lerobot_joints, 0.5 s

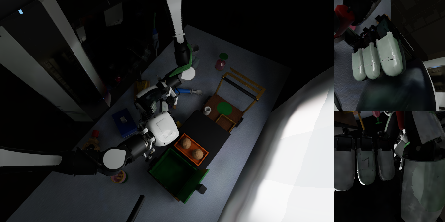R joints -20 -81 87 -94 38 47, 397 39 118, -76 42 -51, -49 -87 2, 15, tips 40 88 65, 40 48 70, 23 74 8, 39 72 -5, 53 72 -17. L joints 45 -79 88 84 -72 103, 400 37 79, 50 -50 -70, -70 -71 0, 29, tips 30 -100 71, 31 -45 74, 19 -74 9, 32 -73 -5, 47 -73 -20. Camera 578 -108 717, -26 32 -91, 77 63 0
{"right_j1.pos": -20.0, "right_j2.pos": -80.8, "right_j3.pos": 87.2, "right_j4.pos": -93.8, "right_j5.pos": 37.6, "right_j6.pos": 47.0, "right_grip.pos": 16, "right_thumb_x.pos": 39.6, "right_thumb_y.pos": 88.1, "right_thumb_z.pos": 65.3, "right_index_x.pos": 39.6, "right_index_y.pos": 48.4, "right_index_z.pos": 70.4, "right_middle_x.pos": 23.4, "right_middle_y.pos": 73.7, "right_middle_z.pos": 8.2, "right_ring_x.pos": 38.7, "right_ring_y.pos": 71.8, "right_ring_z.pos": -4.9, "right_little_x.pos": 52.7, "right_little_y.pos": 72.4, "right_little_z.pos": -16.8, "left_j1.pos": 44.9, "left_j2.pos": -78.6, "left_j3.pos": 88.1, "left_j4.pos": 83.8, "left_j5.pos": -72.3, "left_j6.pos": 102.7, "left_grip.pos": 31, "left_thumb_x.pos": 30.4, "left_thumb_y.pos": -99.7, "left_thumb_z.pos": 71.3, "left_index_x.pos": 30.8, "left_index_y.pos": -44.8, "left_index_z.pos": 74.2, "left_middle_x.pos": 19.5, "left_middle_y.pos": -73.8, "left_middle_z.pos": 8.9, "left_ring_x.pos": 32.0, "left_ring_y.pos": -72.8, "left_ring_z.pos": -4.8, "left_little_x.pos": 47.3, "left_little_y.pos": -72.7, "left_little_z.pos": -19.9}

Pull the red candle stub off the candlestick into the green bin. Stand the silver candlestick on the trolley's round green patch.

{"right_j1.pos": -16.6, "right_j2.pos": -78.9, "right_j3.pos": 85.2, "right_j4.pos": -96.2, "right_j5.pos": 37.7, "right_j6.pos": 50.8, "right_grip.pos": 0, "right_thumb_x.pos": 39.6, "right_thumb_y.pos": 88.1, "right_thumb_z.pos": 65.3, "right_index_x.pos": 39.6, "right_index_y.pos": 48.4, "right_index_z.pos": 70.4, "right_middle_x.pos": 23.3, "right_middle_y.pos": 73.7, "right_middle_z.pos": 8.2, "right_ring_x.pos": 38.6, "right_ring_y.pos": 71.8, "right_ring_z.pos": -4.9, "right_little_x.pos": 52.7, "right_little_y.pos": 72.4, "right_little_z.pos": -16.8, "left_j1.pos": 44.9, "left_j2.pos": -78.6, "left_j3.pos": 88.1, "left_j4.pos": 84.1, "left_j5.pos": -72.2, "left_j6.pos": 102.8, "left_grip.pos": 0, "left_thumb_x.pos": 30.4, "left_thumb_y.pos": -99.7, "left_thumb_z.pos": 71.3, "left_index_x.pos": 30.8, "left_index_y.pos": -44.8, "left_index_z.pos": 74.2, "left_middle_x.pos": 19.5, "left_middle_y.pos": -73.8, "left_middle_z.pos": 8.9, "left_ring_x.pos": 32.0, "left_ring_y.pos": -72.8, "left_ring_z.pos": -4.8, "left_little_x.pos": 47.3, "left_little_y.pos": -72.7, "left_little_z.pos": -19.9}
